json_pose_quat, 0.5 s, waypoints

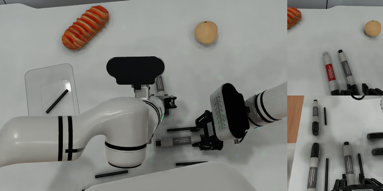R 272 -124 28, 1 50 -87, 100 -2 0, 32. L 363 -44 66, 46 -23 -86, -17 -97 16, 27. Camera 97 22 774, 36 -4 -93, -11 -99 0
{"right": {"position": [0.272, -0.124, 0.028], "rotation": [0.181, -0.691, -0.676, -0.183], "gripper": 0.032}, "left": {"position": [0.363, -0.044, 0.066], "rotation": [0.102, 0.961, -0.065, 0.248], "gripper": 0.027}}

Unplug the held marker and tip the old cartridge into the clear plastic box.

{"right": {"position": [0.272, -0.114, 0.013], "rotation": [0.182, -0.690, -0.676, -0.184], "gripper": 0.000}, "left": {"position": [0.344, -0.038, 0.075], "rotation": [0.108, 0.938, -0.243, 0.221]}}
